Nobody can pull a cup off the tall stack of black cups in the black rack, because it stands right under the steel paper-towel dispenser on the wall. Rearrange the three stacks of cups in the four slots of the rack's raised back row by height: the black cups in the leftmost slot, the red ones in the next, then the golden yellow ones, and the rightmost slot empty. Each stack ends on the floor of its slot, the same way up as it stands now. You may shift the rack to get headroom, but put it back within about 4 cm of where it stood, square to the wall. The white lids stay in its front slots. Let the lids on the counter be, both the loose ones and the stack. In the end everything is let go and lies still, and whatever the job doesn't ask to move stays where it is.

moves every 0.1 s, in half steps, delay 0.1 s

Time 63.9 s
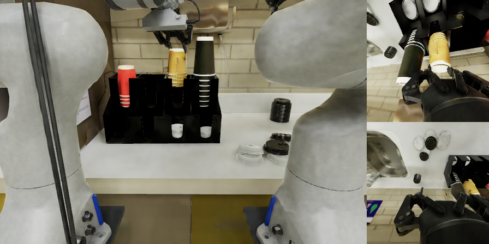C519 R571489421499587550400499498088e556447271 L494512473518580557404502529053e447420337

L504570509
L501568509
L500564507
L502562506
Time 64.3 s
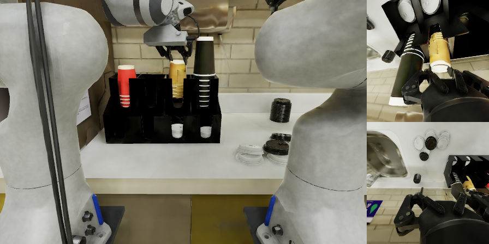C519 R571489421499587550400499498088e556447271 L495522474518580557405500530053e448421344

L502558506
L503554505
L503536505
L503520505
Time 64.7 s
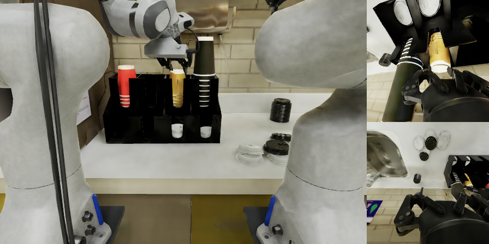C519 R571489421499587550400499498088e556447271 L495530475518580558405500530053e449422349

L502510503497496500515
L503510500497498500515
L503510500497498500515
L501510502497496500510
